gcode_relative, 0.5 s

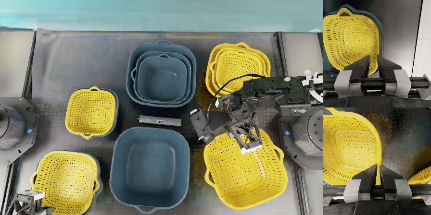R -10 -199 95, -23 -11 -97, 91 32 -25, 2. L -220 264 104, 23 -21 -95, -97 6 -24, 14. Camera -129 12 716, 29 -2 -96, 2 -100 3

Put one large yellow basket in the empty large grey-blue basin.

T1 G91 G1 X-0.1 Y0.4 Z16.4 A0.0 B0.0 C0.0 S0.0
T2 G91 G1 X-0.1 Y0.6 Z5.9 A-0.1 B0.3 C-0.1 S14.1
